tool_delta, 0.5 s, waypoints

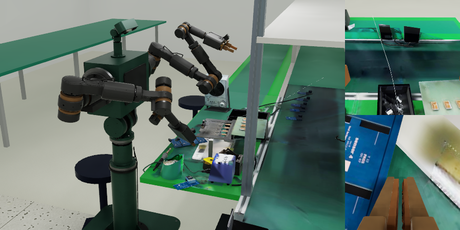R 106 840 1866, 55 79 27, 51 -6 -86, 2. L 313 381 2032, 87 37 -32, -34 -1 -94, 72. Camera 857, 0 34 94, 100 0 0

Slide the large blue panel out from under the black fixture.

R504489501500500500499 L500500500500500500500
